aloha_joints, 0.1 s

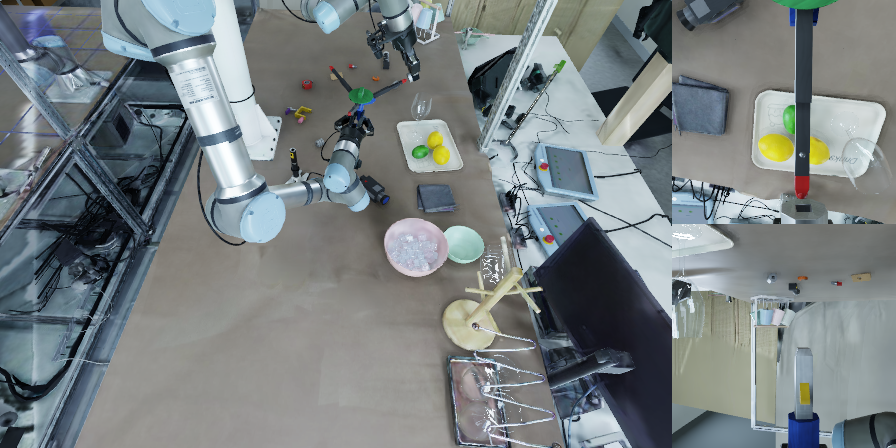R joints 39 -66 71 42 105 -153, 463 -167 269, 20 98 2, -98 20 0, 20. L joints -40 -176 -67 -72 -93 103, 628 -114 386, 39 10 -91, -27 96 0, 29. Camera 439 -1150 1009, -3 58 -82, 100 6 0
[-0.697, -3.064, -1.172, -1.255, -1.626, 1.792, 0.33, 0.677, -1.152, 1.241, 0.727, 1.838, -2.678, 0.23]

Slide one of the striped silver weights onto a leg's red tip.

[-0.684, -3.062, -1.181, -1.251, -1.609, 1.789, 0.00, 0.677, -1.152, 1.241, 0.727, 1.838, -2.678, 0.00]
